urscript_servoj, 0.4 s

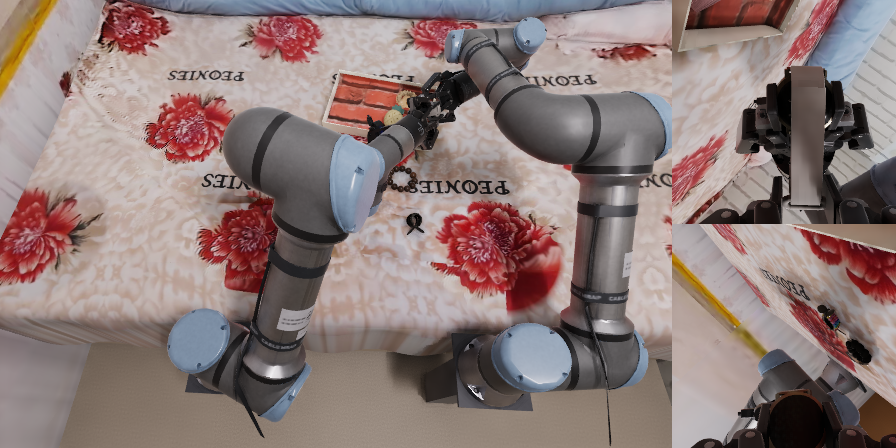R joints -84 -141 -56 -141 153 -30, 616 -137 169, -50 85 -17, -50 -45 -74, 38. L joints -114 -126 -113 46 77 -126, 585 -174 207, 77 -60 -22, 52 39 76, 30. Camera -124 43 932, 46 2 -89, 5 -100 0
servoj([-1.4728, -2.4667, -0.9850, -2.4574, 2.6747, -0.5227]) # right
rq_move(145) # right
servoj([-1.9958, -2.2052, -1.9667, 0.8099, 1.3417, -2.2018]) # left
rq_move(166) # left

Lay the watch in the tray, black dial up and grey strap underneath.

servoj([-1.4760, -2.5016, -0.9115, -2.3929, 2.6454, -0.4820]) # right
rq_move(201) # right
servoj([-1.9169, -2.0390, -2.1685, 0.7294, 1.2193, -2.1096]) # left
rq_move(117) # left
